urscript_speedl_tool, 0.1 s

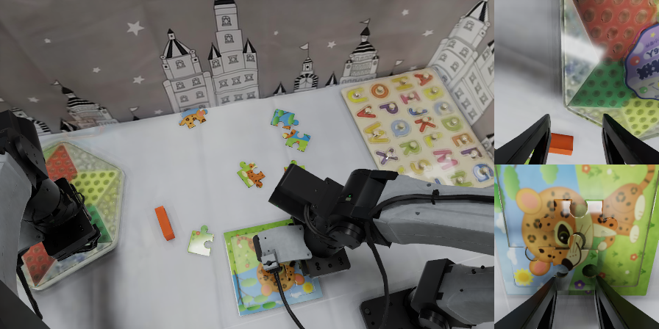R 97 663 153, -18 98 -5, -24 1 97, 38. L -265 603 175, 1 100 -1, -58 2 81, 50. Camera 684, 0 90 44, 100 0 0

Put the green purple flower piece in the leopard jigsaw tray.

speedl(in_tool([0.003, 0.004, 0.001, 0.00, 0.00, 0.00]), a=5) # right
rq_move(189) # right
speedl(in_tool([0.000, 0.000, 0.000, 0.00, 0.00, 0.00]), a=5) # left
rq_move(124) # left
